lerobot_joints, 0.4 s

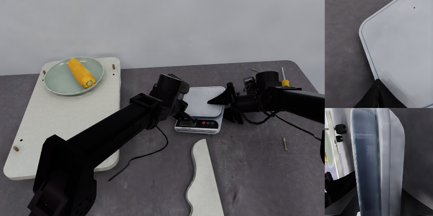R joints -2 142 105 -18 -58 40, 556 -187 48, 34 83 -44, -20 -39 -90, 40. L joints -34 153 134 -21 -2 11, 572 -78 43, 63 -42 -66, -64 -75 -14, 0. Camera 67 12 605, 66 -4 -75, -6 -100 0
{"right_j1.pos": -2.2, "right_j2.pos": 141.8, "right_j3.pos": 105.0, "right_j4.pos": -18.1, "right_j5.pos": -58.0, "right_j6.pos": 40.3, "right_grip.pos": 46, "left_j1.pos": -34.0, "left_j2.pos": 153.3, "left_j3.pos": 134.1, "left_j4.pos": -20.5, "left_j5.pos": -1.6, "left_j6.pos": 11.3, "left_grip.pos": 0}

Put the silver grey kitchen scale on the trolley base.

{"right_j1.pos": -1.9, "right_j2.pos": 141.1, "right_j3.pos": 105.3, "right_j4.pos": -18.1, "right_j5.pos": -59.2, "right_j6.pos": 40.2, "right_grip.pos": 0, "left_j1.pos": -34.5, "left_j2.pos": 146.8, "left_j3.pos": 127.7, "left_j4.pos": -18.3, "left_j5.pos": -0.7, "left_j6.pos": 11.5, "left_grip.pos": 0}
